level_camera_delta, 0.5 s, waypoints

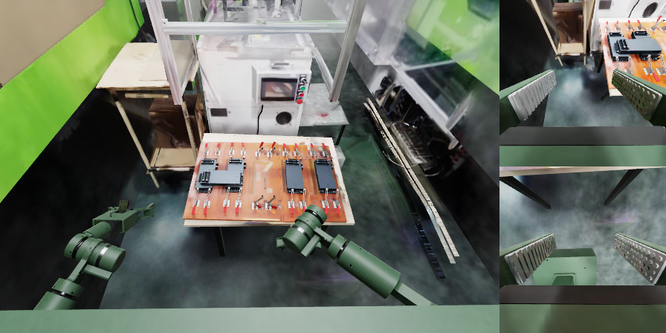R 172 882 358, 0 99 14, 100 0 -2, 85. L -414 782 487, 0 67 74, 100 1 -1, 85. Base. Camera 984, 0 75 66, 100 0 0

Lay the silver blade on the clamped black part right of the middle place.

R500499499500500500500 L500500500 B525506499
